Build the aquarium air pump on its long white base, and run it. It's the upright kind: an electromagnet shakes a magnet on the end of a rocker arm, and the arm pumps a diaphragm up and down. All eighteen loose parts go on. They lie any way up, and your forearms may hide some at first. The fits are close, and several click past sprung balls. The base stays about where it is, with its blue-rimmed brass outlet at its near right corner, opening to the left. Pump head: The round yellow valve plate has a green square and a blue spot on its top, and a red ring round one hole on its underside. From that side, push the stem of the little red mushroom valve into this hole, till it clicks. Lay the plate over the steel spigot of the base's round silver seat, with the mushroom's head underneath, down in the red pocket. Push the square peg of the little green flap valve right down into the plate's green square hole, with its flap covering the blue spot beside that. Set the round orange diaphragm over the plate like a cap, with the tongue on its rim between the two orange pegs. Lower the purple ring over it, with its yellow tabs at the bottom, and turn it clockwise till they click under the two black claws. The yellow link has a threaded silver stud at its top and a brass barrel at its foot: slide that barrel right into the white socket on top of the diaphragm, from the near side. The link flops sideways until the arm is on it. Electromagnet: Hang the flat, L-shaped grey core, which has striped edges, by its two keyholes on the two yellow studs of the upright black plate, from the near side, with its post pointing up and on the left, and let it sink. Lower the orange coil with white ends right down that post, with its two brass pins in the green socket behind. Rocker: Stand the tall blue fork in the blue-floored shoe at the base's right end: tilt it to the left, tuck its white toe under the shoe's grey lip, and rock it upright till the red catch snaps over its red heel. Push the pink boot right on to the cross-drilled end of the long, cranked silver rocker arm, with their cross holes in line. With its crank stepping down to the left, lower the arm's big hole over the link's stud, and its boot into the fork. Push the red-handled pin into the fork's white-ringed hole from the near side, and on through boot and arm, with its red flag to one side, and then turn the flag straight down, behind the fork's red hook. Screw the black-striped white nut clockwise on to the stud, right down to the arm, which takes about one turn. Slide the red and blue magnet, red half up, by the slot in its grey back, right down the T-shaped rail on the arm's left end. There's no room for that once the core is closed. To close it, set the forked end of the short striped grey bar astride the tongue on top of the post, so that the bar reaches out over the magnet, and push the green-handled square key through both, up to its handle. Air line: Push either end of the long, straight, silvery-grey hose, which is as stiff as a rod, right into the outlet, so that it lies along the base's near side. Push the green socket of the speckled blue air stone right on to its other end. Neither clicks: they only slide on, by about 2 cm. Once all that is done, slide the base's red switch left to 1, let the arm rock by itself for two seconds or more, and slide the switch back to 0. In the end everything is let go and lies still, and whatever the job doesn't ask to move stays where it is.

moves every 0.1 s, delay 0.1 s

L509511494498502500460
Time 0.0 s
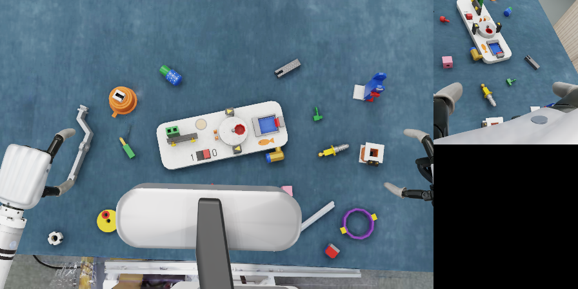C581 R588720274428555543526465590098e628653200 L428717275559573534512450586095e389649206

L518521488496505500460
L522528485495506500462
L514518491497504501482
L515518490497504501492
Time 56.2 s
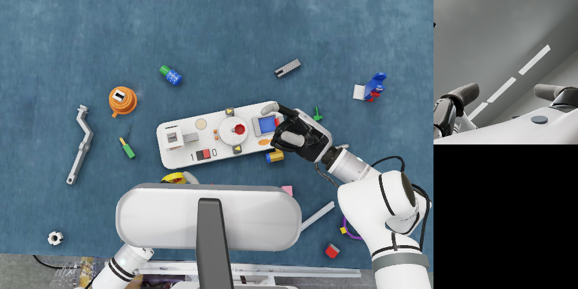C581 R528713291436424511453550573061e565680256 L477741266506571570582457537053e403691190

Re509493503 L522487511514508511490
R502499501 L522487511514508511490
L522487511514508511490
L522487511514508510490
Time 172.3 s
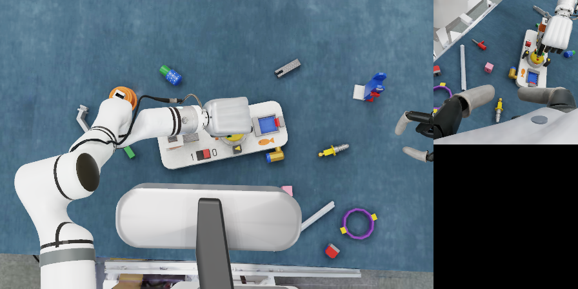C581 R586708282422559479459477588025e622639223 L507762297507597476598498520011e444664262

L497504498
L497504498
L497504498
L497504498
L497504498
L497504498
L497504498
L497504498
L497504498
L497504498
L497504498
L497504498
L497504498
L497504498
L497504498500500501523
L497504498500500501523
L497504498499500502515
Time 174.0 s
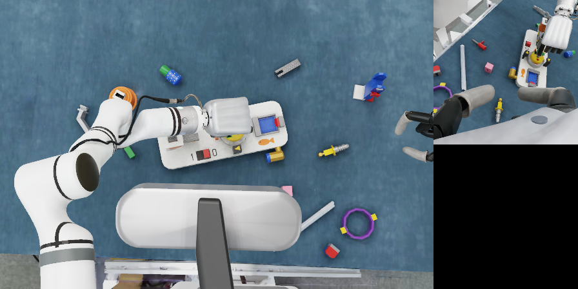C581 R586708282422559479459477588025e622639223 L506763296505597476598499520022e444664262

L501500500500500500505
hold
hold
hold
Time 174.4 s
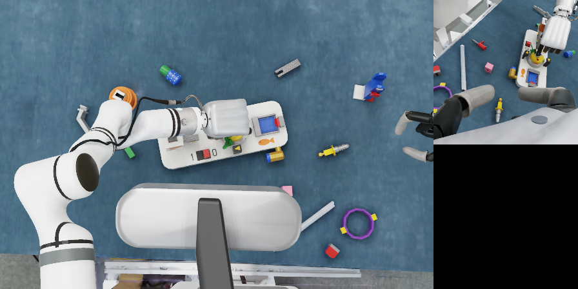C581 R586708282422559479459477588025e622639223 L506763296505597476598500520024e444664262

hold
hold
hold
hold
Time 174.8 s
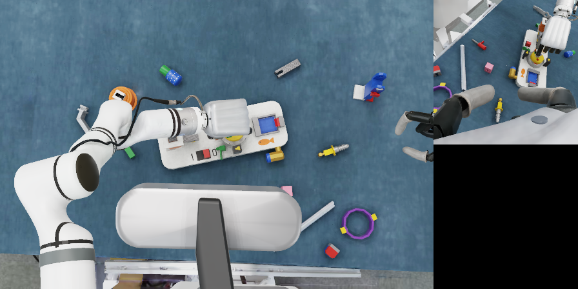C581 R586708282422559479459477588025e622639223 L506763296505597476598500520024e444664262

hold
hold
hold
L500484502
L499468504
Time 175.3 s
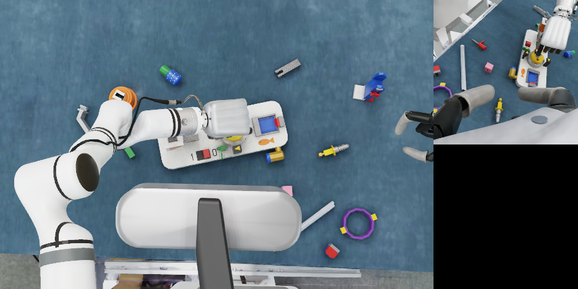C581 R586708282422559479459477588025e622639223 L506762295505597475598500520024e442661262

L485463500
L470469490
L464479485
L465485485
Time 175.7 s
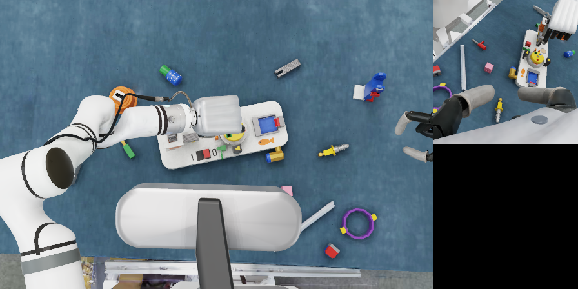C581 R586708282422559479459477588025e622639223 L498749293506597476598499520024e436650261

L466489484
L467489485
L467489485
L466488485
